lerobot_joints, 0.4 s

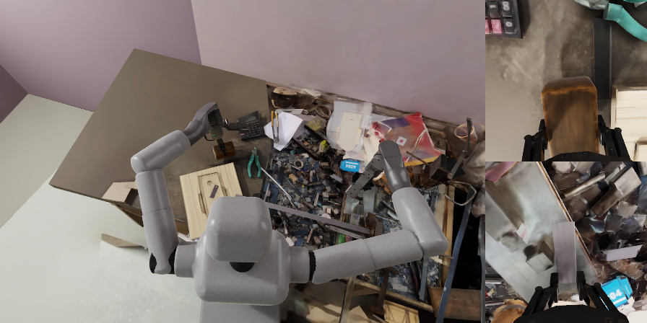R joints -38 111 22 -82 2 -46 67, 377 -491 60, 0 -1 -100, 66 75 -1, 23. L joints -109 17 125 -62 -62 49 -57, 537 114 55, 5 -13 -99, -94 -35 0, 56. Camera -120 -5 1155, 48 2 -88, 5 -100 0
{"right_j1.pos": -37.9, "right_j2.pos": 110.7, "right_j3.pos": 21.7, "right_j4.pos": -82.3, "right_j5.pos": 1.8, "right_j6.pos": -45.7, "right_j7.pos": 66.6, "right_grip.pos": 31, "left_j1.pos": -109.3, "left_j2.pos": 17.0, "left_j3.pos": 124.8, "left_j4.pos": -62.0, "left_j5.pos": -62.3, "left_j6.pos": 49.1, "left_j7.pos": -56.6, "left_grip.pos": 78}

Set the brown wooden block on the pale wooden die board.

{"right_j1.pos": -33.6, "right_j2.pos": 112.0, "right_j3.pos": 19.1, "right_j4.pos": -82.2, "right_j5.pos": 5.1, "right_j6.pos": -46.9, "right_j7.pos": 68.6, "right_grip.pos": 0, "left_j1.pos": -112.2, "left_j2.pos": 16.8, "left_j3.pos": 125.3, "left_j4.pos": -61.8, "left_j5.pos": -61.9, "left_j6.pos": 49.8, "left_j7.pos": -59.6, "left_grip.pos": 22}
